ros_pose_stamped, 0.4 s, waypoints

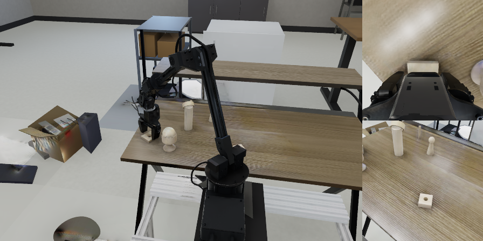R 233 258 21, 2 2 -100, -57 -82 -3, 50. Camera -534 18 548, 84 15 -52, 17 -99 0
pose: {position: {x: 0.2326, y: 0.2580, z: 0.0213}, orientation: {x: -0.954, y: 0.301, z: -0.007, w: 0.015}}
gripper: {position: 0.0496}

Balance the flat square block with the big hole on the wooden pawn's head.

pose: {position: {x: 0.2321, y: 0.2571, z: 0.0122}, orientation: {x: -0.954, y: 0.300, z: -0.007, w: 0.014}}
gripper: {position: 0.0504}
